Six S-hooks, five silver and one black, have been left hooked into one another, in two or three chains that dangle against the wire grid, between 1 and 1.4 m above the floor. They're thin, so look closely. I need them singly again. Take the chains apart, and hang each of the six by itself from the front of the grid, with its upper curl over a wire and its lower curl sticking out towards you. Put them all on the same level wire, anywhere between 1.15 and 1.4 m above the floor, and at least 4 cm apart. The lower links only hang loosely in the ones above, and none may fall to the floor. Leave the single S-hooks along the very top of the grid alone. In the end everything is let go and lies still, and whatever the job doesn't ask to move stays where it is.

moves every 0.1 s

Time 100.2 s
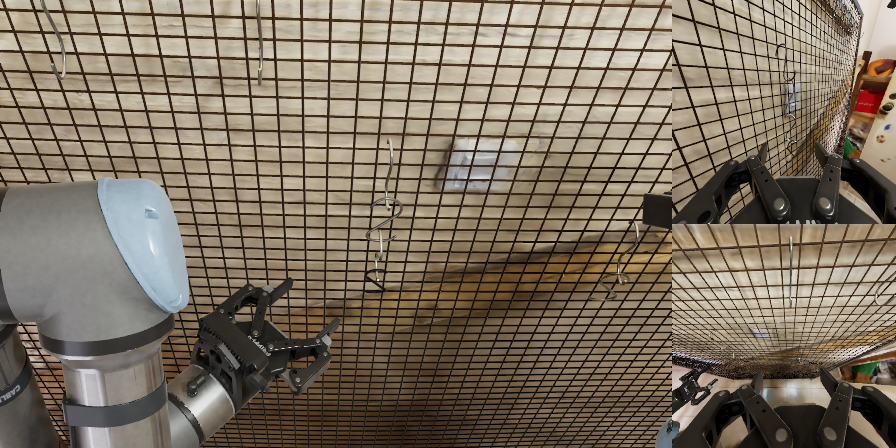C564 R593681342494584554600505503088 L507754346567522571573495432068

R464538508516488514500 L521544512481502489460
R453550510518487515500 L528558516477503487460
R441564512519487516500 L530561518477503487469
R432574513519486516500 L531560519476503487469
R426580514519487517500 L526547516480502489478
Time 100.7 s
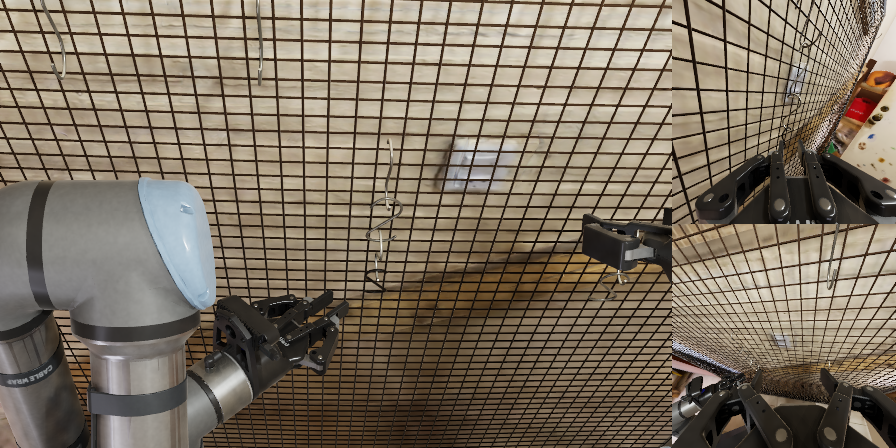C564 R579696346474571566597518519088 L514769351572527563569471434022

R423584513519487517500 L521534513483502491491
R426582512518487517500 L514521508489502494500
R429579510517487516500 L508511504493501496500
R438570508516488515500 L505506502496501498500
R444563506516489514500 L502503501
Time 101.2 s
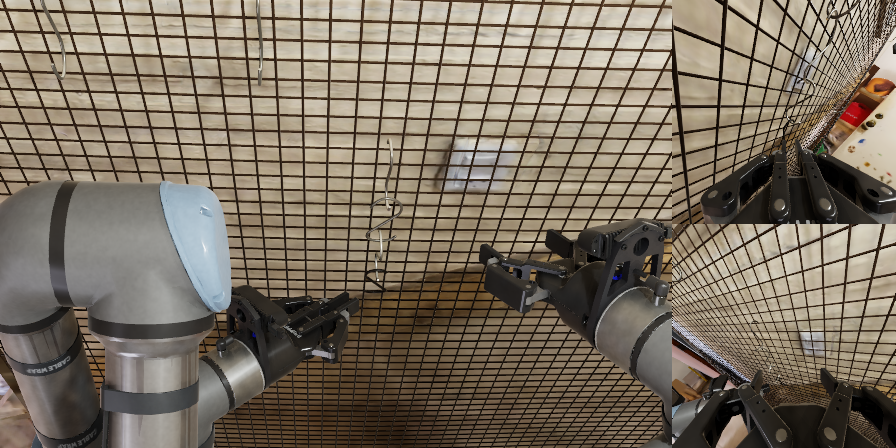C564 R557720350454552572589529535088 L518776354575530559566459437017

R451554504516489514500
R456548503516489514500
R465539502516488515500
R471531501516488515500
R480523499513490512500
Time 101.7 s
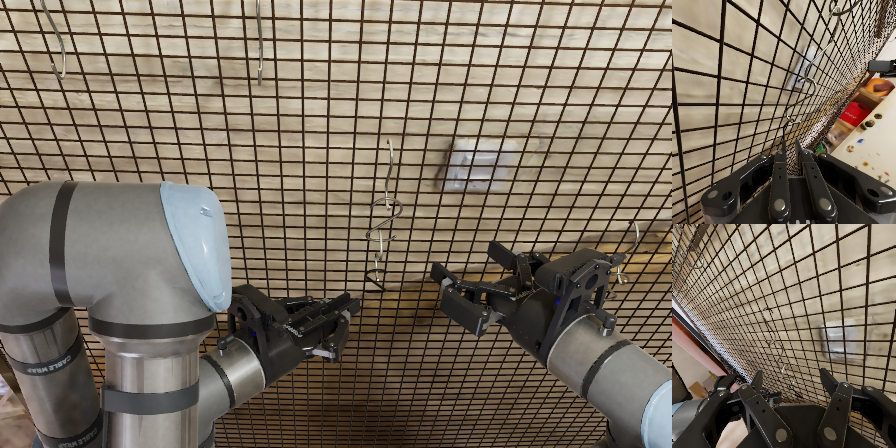C564 R545732352441535573580535548088 L518776354575530558565458437017

R488516498510493509500
R494510497507495505500
R497505498504497503500
R499502499
hold
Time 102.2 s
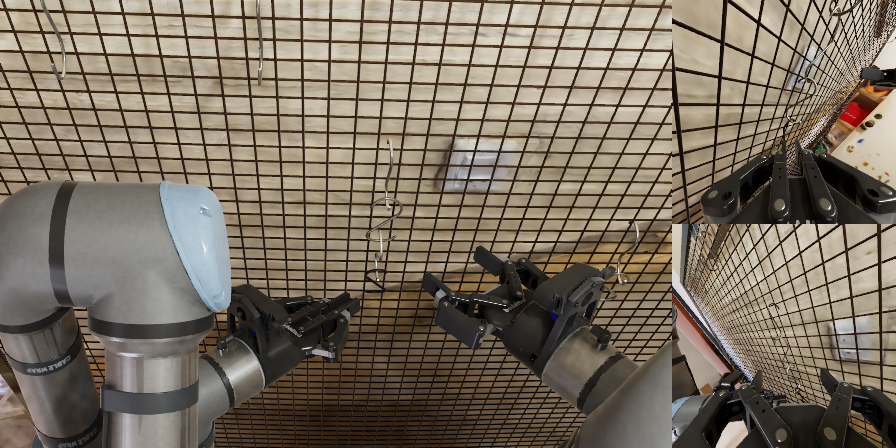C564 R543735351435526572575537554088 L518776354575530559565458437017

hold
hold
hold
hold
hold
hold
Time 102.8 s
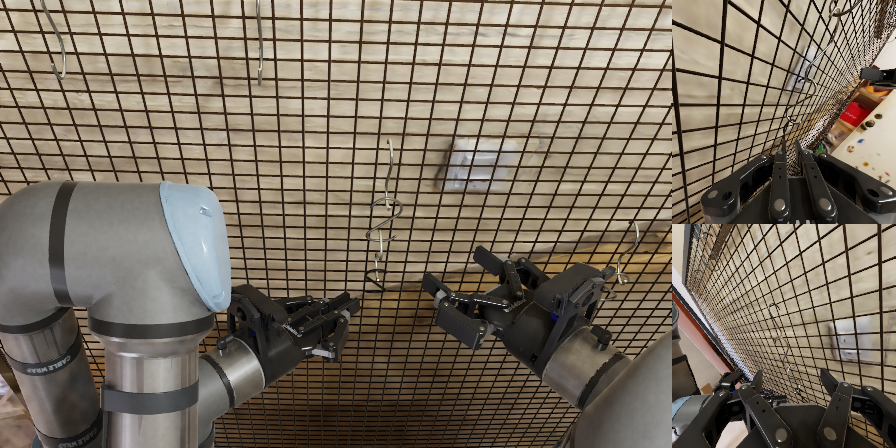C564 R543735351435526572575536555088 L518776354575530559566458437017

R497501502497502503460
R495501505494503507460
R491502509492505509460
R488503512490505510490
R485505515490505510460
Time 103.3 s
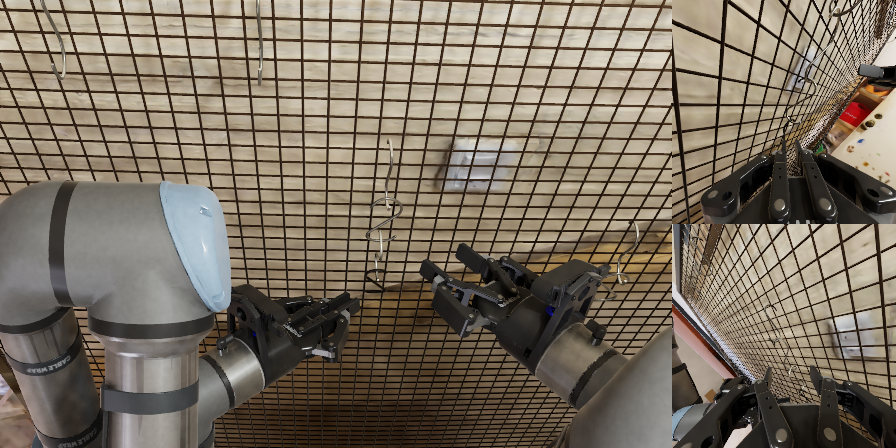C564 R541735353436526572574544550055 L518776354575530559566458437017

R483506516491505510460
R483506517491505509470
R482506517492505509470
R483506518492504509474
R483506518492504509487
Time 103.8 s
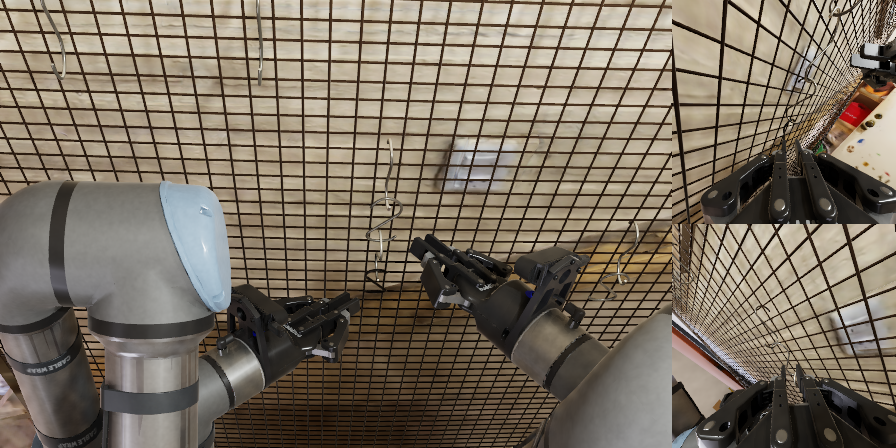C564 R536737358437527573572555542018 L518776354575530559566458437017

R483506518492504508500
R484507517492504508500
R485507516494503506500
R487507515496502504500
R488506514498501502500
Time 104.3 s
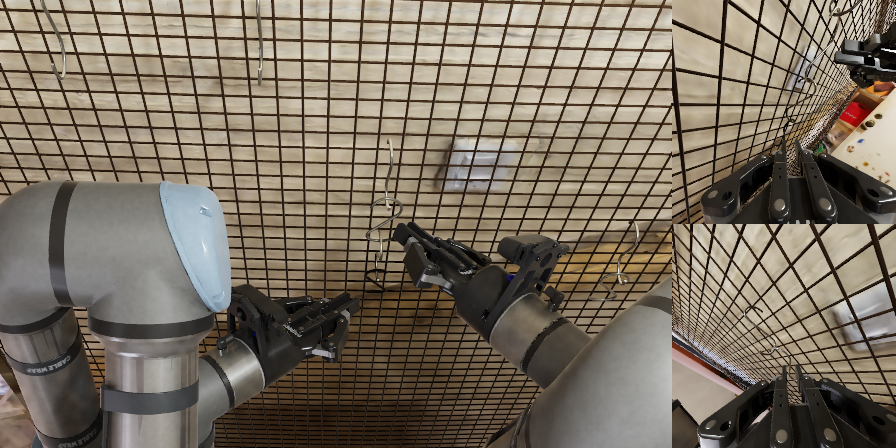C564 R531738363438527573569562536017 L518776354575530559566458437017

R488506514
R490505512
R491505511
R493504508
R496503505
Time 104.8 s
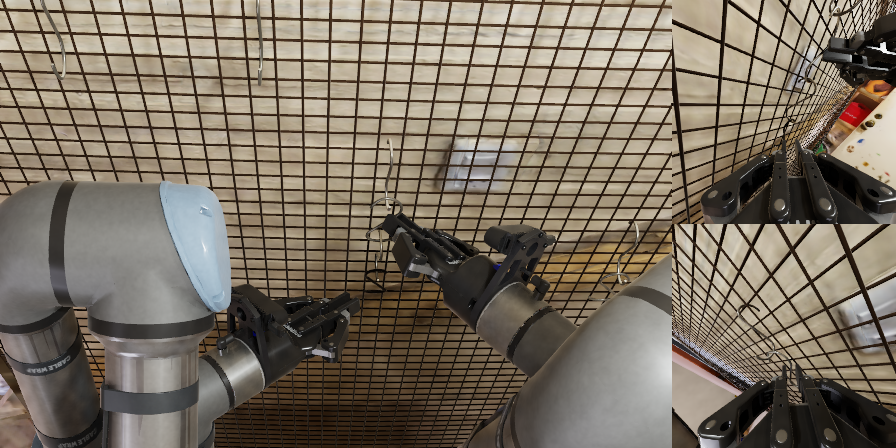C564 R528740366438527573569563536017 L518776354575530559566458437017

R497502503
R499502501
R499501501
hold
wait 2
R500501500500500500483
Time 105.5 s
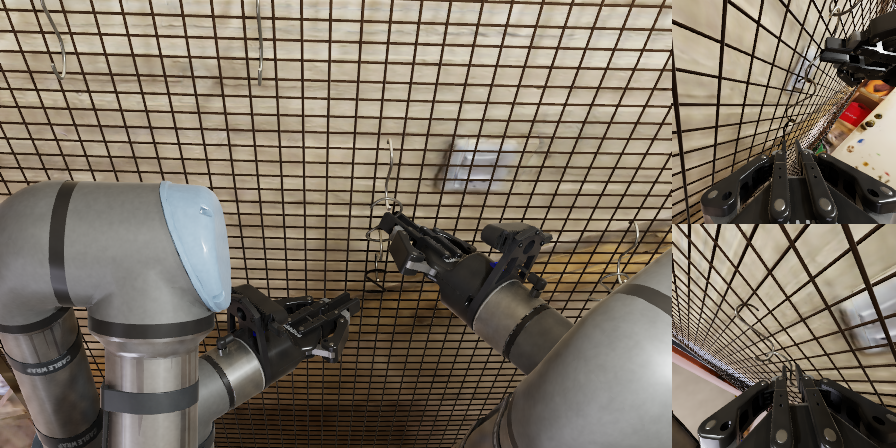C564 R528740367438527573569563535017 L518776354575530559566458437017

R500500500500500500483
R500500500500500500483
hold
R500499500500500500492
hold
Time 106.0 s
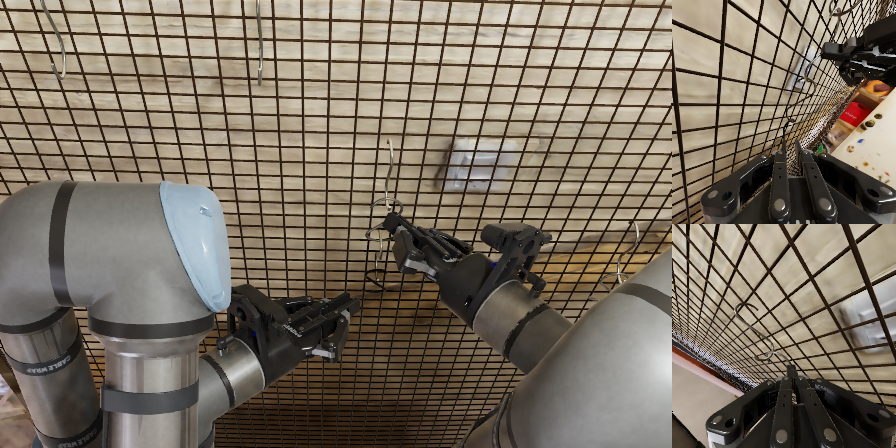C564 R528740367438528573569563535004 L518776354575530559566458437017

R500499499499500500500
R500499498498500500500
R500498497497500500496
R500499497496500500496
R500499496495500500496
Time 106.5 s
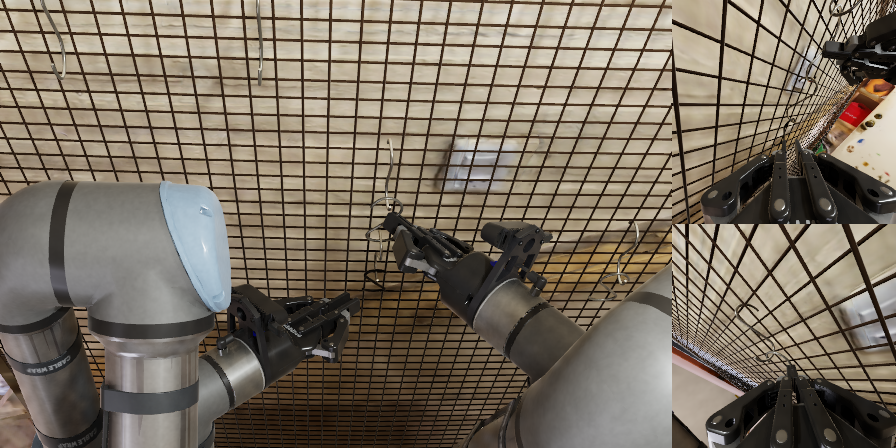C564 R528740367438529573569564534004 L518776354575530559566458437017

R500499496495500500496
R500499496495500500496
R500499496495500500496
R500499496495500500496
R500499496495500500496
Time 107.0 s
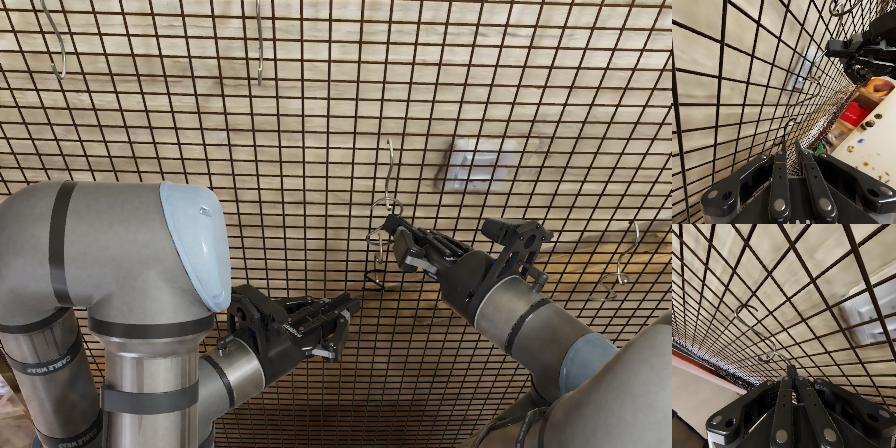C564 R528739366438533571569565530004 L518776354575530559566458437017

R500500496495500500496
R500500496495500500496
R500500496496500500496
R500499496496500500496
R500500497497500500496
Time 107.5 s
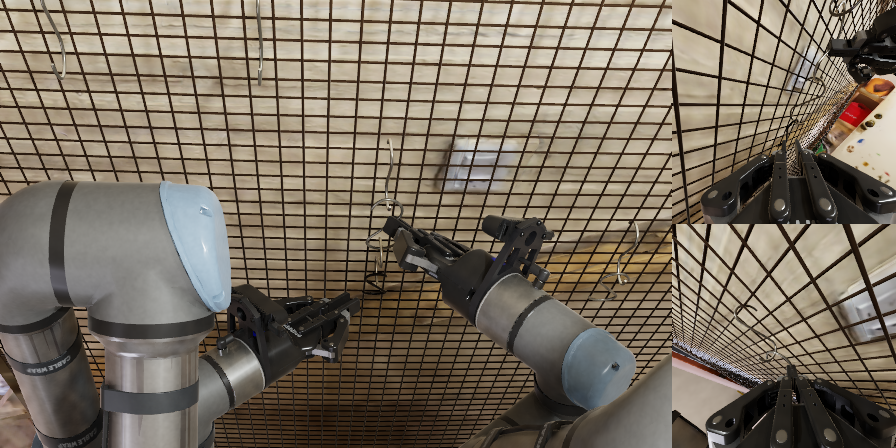C564 R528739365438536570569567527004 L518776354575530559566458437017

R500500498
hold
hold
hold
hold
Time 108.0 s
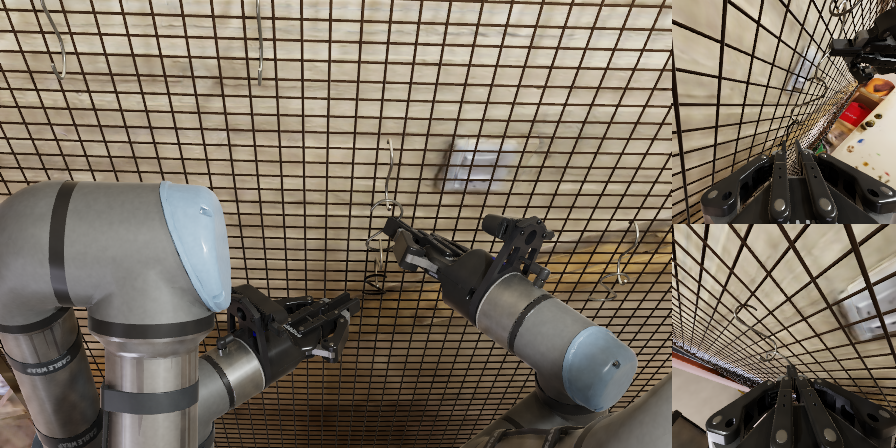C564 R528739364438537569569567526004 L518776354575530559566458437017

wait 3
L503500503500498500500
L505501506500496500500
L509502510500494500500
L512502513500492500500
L513503514500494500500
L514504513500495500500
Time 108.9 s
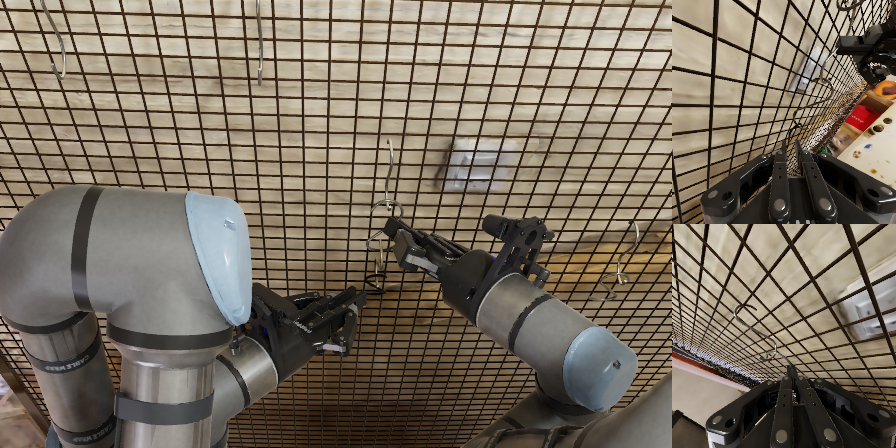C564 R528739364438537569569567526004 L521777357572530563569459441017

L514504513
L513505512
L512505510
L511505509
L508504506
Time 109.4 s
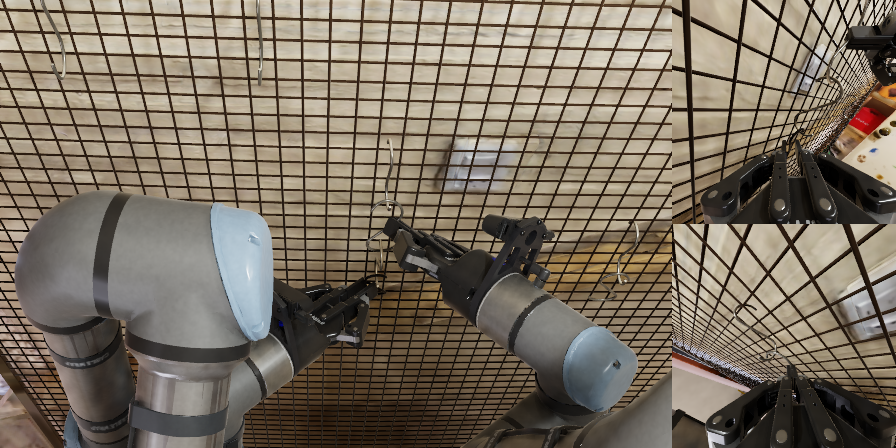C564 R528739364438537569569567526004 L524778360571530564570459442017

L505503504
L502502502
L501502501
hold
hold
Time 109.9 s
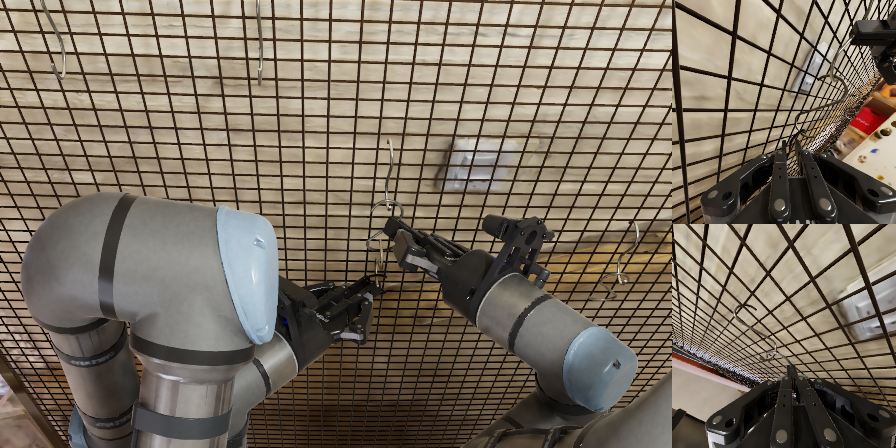C564 R528739364438537569569567526004 L525779361570530564570459442017

hold
hold
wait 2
L500500500501500500483
L500500500501500500483
L500500500500500500483
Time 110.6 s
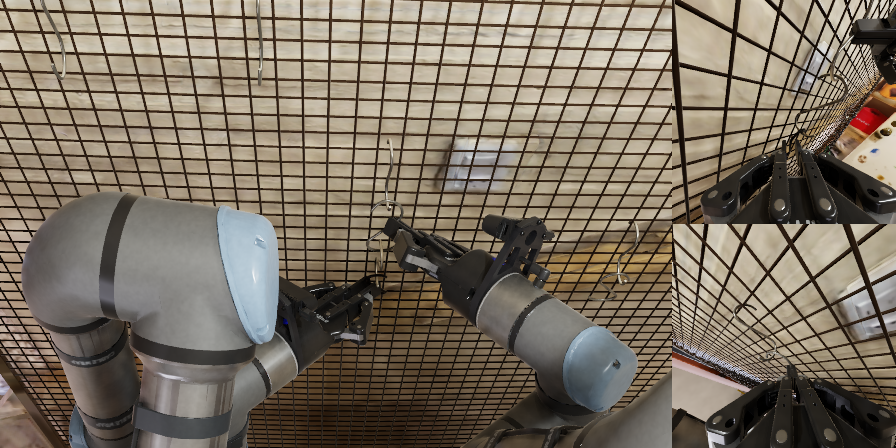C564 R528739364438537569569567526004 L525779361570530564570459442011

hold
L500499501500500500494
hold
L499497498
L497495495
L494490494500500502496
L491486494500500503496
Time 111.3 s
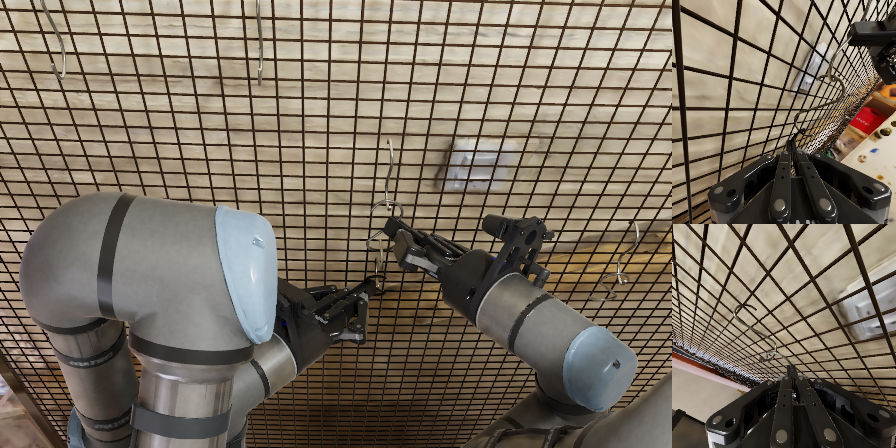C564 R528739364438537569569567526004 L525778360570530564571459442004

L487485495500500505496
L484486496500500505496
L481490497500500506496
L479494498500500505496
L477497499499495505496
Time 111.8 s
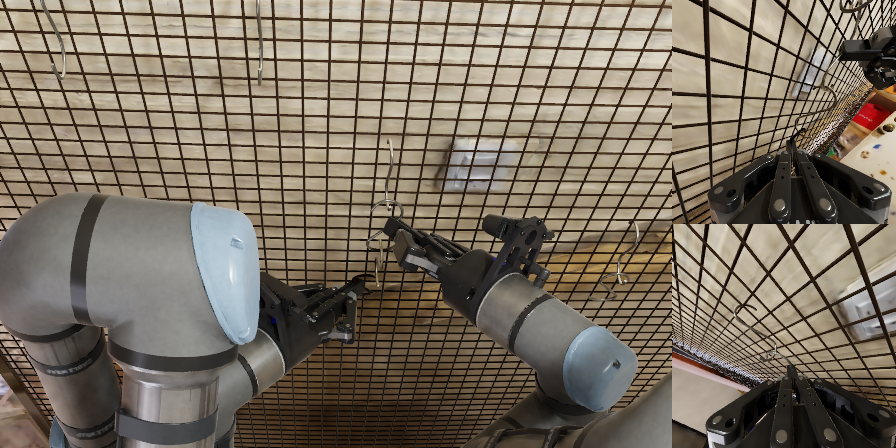C564 R528739364438537569569567526004 L520775359568534564573462443004

L476499499499490504496
L472496500498479503496
L467492501498469502496
L457482501497459502496
L446473500497452501496
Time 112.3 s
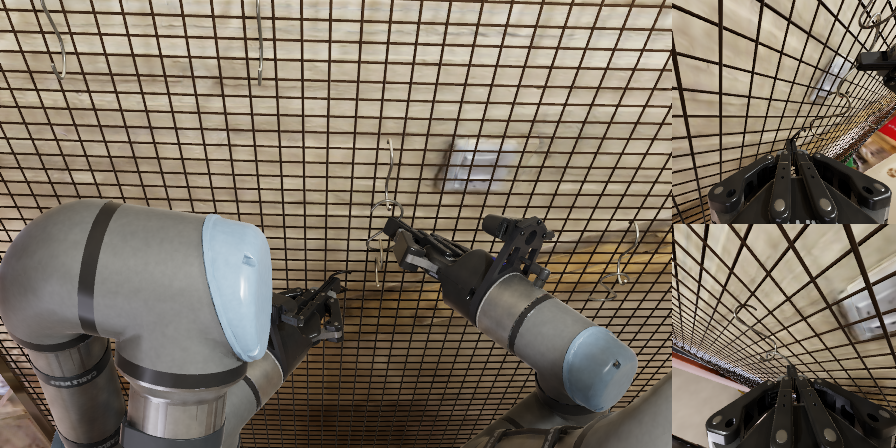C564 R528739364438537569569567526004 L511773360550538578586464463004

L435464500497447501496
L427457500497445501496
L425454501497444501496
L425453501497443501496
L433457502497445501496
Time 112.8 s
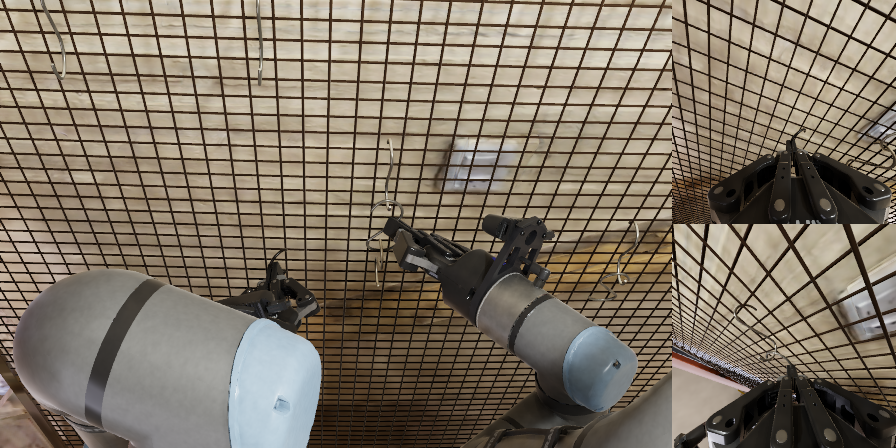C564 R528739364438537569569567526004 L490762360500543590592465517004

L443461504498448501496
L457470505498452502496
L469477507499456502496
L481483505499468502496
L490488504500479501496
